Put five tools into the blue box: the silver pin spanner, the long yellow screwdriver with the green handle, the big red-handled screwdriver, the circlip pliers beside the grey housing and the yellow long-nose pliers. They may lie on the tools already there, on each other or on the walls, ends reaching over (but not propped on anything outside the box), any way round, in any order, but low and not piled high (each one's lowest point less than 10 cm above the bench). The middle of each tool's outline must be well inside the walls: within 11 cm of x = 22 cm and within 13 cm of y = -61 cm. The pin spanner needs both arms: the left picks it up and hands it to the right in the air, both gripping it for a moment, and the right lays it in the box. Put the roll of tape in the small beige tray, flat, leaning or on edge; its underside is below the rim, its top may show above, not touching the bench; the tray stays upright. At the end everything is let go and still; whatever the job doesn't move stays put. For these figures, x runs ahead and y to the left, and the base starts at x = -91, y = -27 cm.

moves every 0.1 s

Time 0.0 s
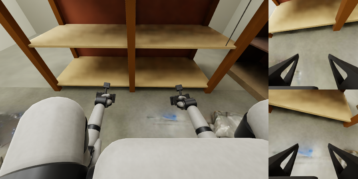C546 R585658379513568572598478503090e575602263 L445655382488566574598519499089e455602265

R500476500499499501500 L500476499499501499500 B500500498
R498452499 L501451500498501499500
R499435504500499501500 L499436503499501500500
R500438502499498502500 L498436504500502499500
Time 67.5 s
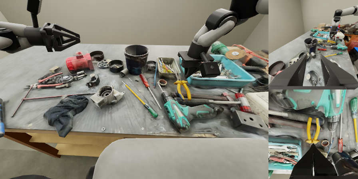C546 R555572332501600500400501495000e600500268 L450539351591517537537501407039e422507246

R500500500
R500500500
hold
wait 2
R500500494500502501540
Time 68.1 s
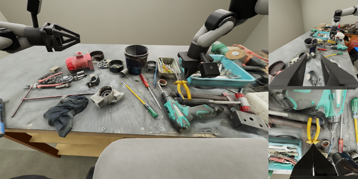C546 R555573332501600500400501496005e600500268 L450539351591517537537501407039e422507246

R500500489500503501540
R500499487500502501540
R500495492501503501538
R499496492501502501524
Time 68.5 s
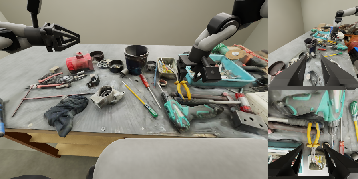C546 R556574328501600500400501499058e601500265 L450539351591517537537501407039e422507246

R499498492501502501510
R499498493
R499497493501502501500
R499497495
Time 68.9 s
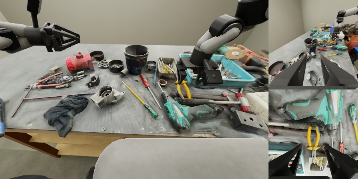C546 R556574325501600500400501501068e602499262 L450539351591517537537501407039e422507246

R499496498
R499497500
R499497500
R499497500
R499497500
R499497500
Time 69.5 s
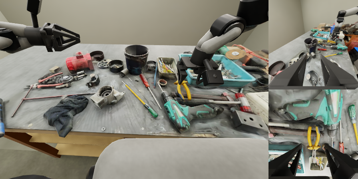C546 R556574325501600501400501502068e602499261 L450539351591517537537501407039e422507246

R499498499
R499498499
hold
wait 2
R499511500
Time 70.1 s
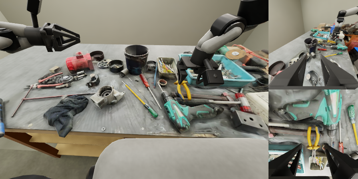C546 R556574325501600501400501502068e602499261 L450539351591517537537501407039e422507246

R499523499
R501530498
R501530498
R500521500
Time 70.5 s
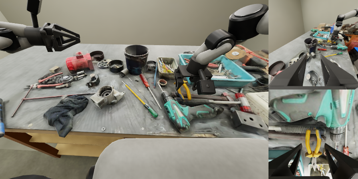C546 R556584325500600501400500503068e604502263 L450539351591517537537501407039e422507246

R500516499
R499509499
R499504499
R499501500499499500460
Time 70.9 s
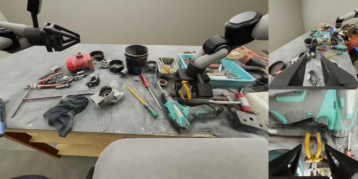C546 R555587325500600501400500503060e604503264 L450539351591517537537501407039e422507246

R500501500499499500460
R500501500499499500460
R500502500499500499460
R500502500499500500460
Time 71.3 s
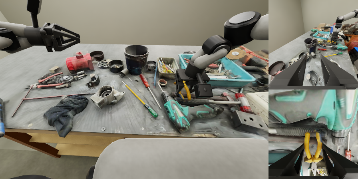C546 R555587325500600501400500502052e604503265 L450539351591517537537501407039e422507246

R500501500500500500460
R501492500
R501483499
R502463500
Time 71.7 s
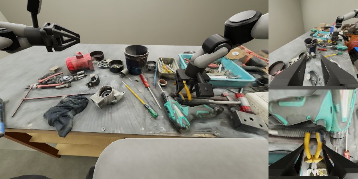C546 R555584323500600497400500501052e603502264 L450539351591517537537501407039e422507246

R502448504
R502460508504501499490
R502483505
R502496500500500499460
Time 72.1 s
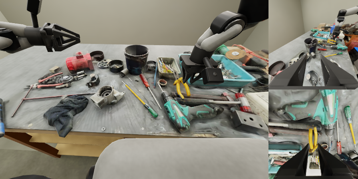C546 R554572325500600500400500502016e602498261 L450539351591517537537501407039e422507246

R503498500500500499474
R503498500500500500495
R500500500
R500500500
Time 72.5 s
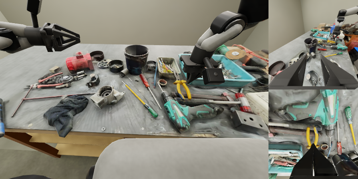C546 R554572324500600500400500501000e602498261 L450539351591517537537501407039e422507246

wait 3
R500503503504499498534
R500506506507498496534
R499507503506498496525
R498503501503499498506
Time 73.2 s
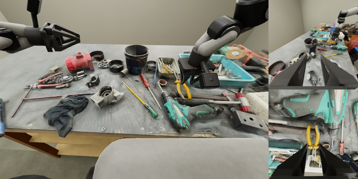C546 R555575326505600507400505500034e602499261 L450539351591517537537501407039e422507246

R499502502504499498535
R499503504506498498535
R499504503506498497520
R499503504505498497500
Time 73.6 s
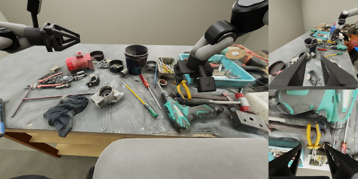C546 R555577328508599514400509499068e603499260 L450539351591517537537501407039e422507246

R499501502503498498500
hold
R498499499
R498499499
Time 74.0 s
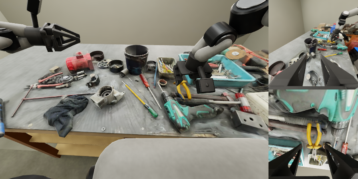C546 R555578328509598516400510498068e603499260 L450539351591517537537501407039e422507246

R498499499
hold
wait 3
R500508502
R501516503
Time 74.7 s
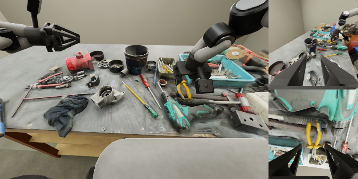C546 R555579329509598517401510498068e603499261 L450539351591517537537501407039e422507246

R501516501
R499514499
R498511501
R499511501
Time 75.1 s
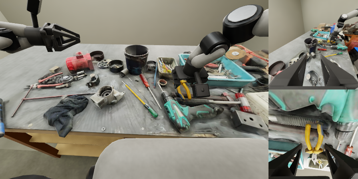C546 R556584330509598517401510498068e603501263 L450539351591517537537501407039e422507246

R500510500
R500508500499499501500
R500506500
R500506500
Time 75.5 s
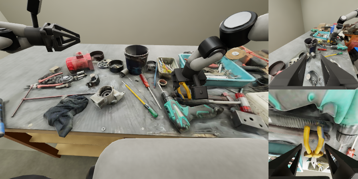C546 R555587330509598517400509497068e603502264 L450539351591517537537501407039e422507246

R500507501
R501507501
R501504500
hold
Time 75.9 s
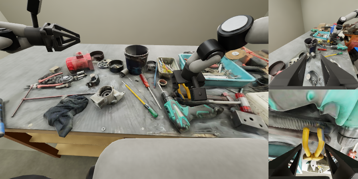C546 R555589330508598517400509497068e603502265 L450539351591517537537501407039e422507246

R500500501500501500460
R500500501500501500460
R501500500500500500460
R501500499500500500460
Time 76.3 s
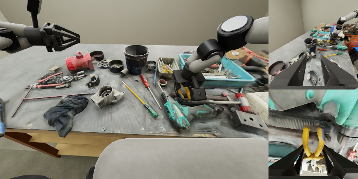C546 R555589331508598517400509497051e603502265 L450539351591517537537501407039e422507246

R500500499500500500460
R501500500500500500460
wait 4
R500496499
R500493499
R500483499
R500475498
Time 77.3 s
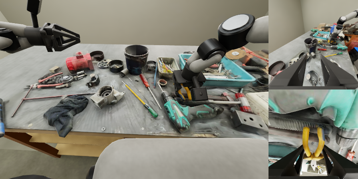C546 R555587329508599515400509496051e603502264 L450539351591517537537501407039e422507246

R501462500
R500453502
R501466504
R501484504
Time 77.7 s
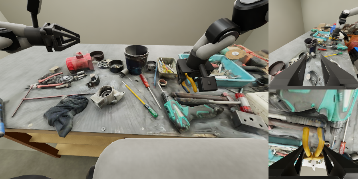C546 R555576328508598516400509496051e602498260 L450539351591517537537501407039e422507246

R501494502
R501494502
R501495502
R501495502
R500495502
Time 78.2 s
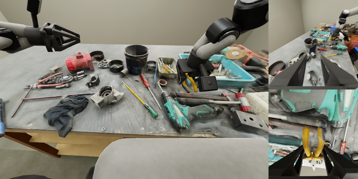C546 R555576328509598516400509497051e602498260 L450539351591517537537501407039e422507246

R500496501
R500497501
R500498501
R500498500
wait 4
R508488505499508500490
R515478510498516501490
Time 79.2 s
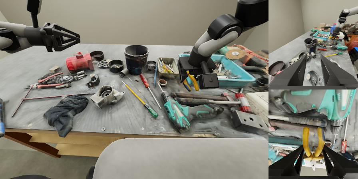C546 R557573329509599513400509504051e602498259 L450539351591517537537501407039e422507246

R520473516500520501490
R519474515500520501490
R518480513499520501490
R518483513500520501490
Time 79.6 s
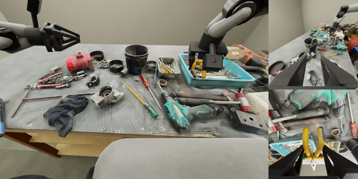C546 R565563335511599510406507532051e602496257 L450539351591517537537501407039e422507246

R517488512500519501490
R517491511499519501490
R517494511499520501490
R516497511499520502490
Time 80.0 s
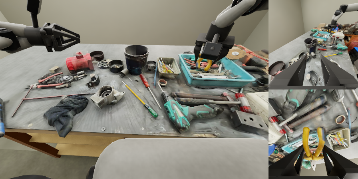C546 R572560340511599506418506557051e601496257 L450539351591517537537501407039e422507246

R516500510499520502490
R517502510499520501490
R516505509499519501490
R514507509499519501490
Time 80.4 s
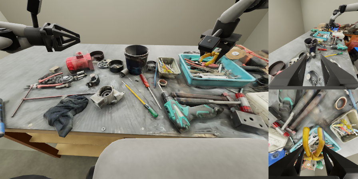C546 R578559344510599504437503578051e601496257 L450539351591517537537501407039e422507246

R514509509499519502490
R515510509499519502490
R515512509499520502490
R515513510500520502490
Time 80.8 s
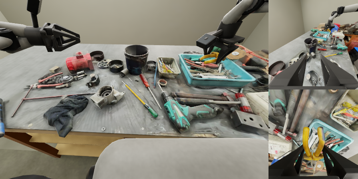C546 R584561348507600501462502592051e601497259 L450539351591517537537501407039e422507246

R514515511500519501490
R515517511500519501490
R515522511500519502490
R516525511500518502490
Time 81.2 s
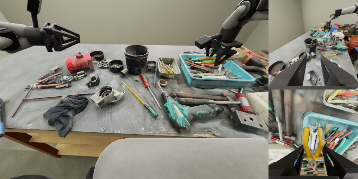C546 R590566352505600500485500599051e601498263 L450539351591517537537501407039e422507246

R511519507500511500490
R506518504500506500490
R504518505500505500490
R505518505500505500490
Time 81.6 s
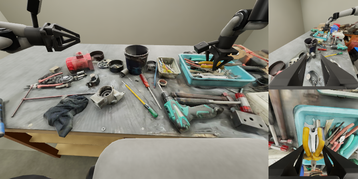C546 R594574354504600499499501600051e601500266 L450539351591517537537501407039e422507246

R505516503500504500490
R503513502
R504511503500502500490
R503510503500503500490
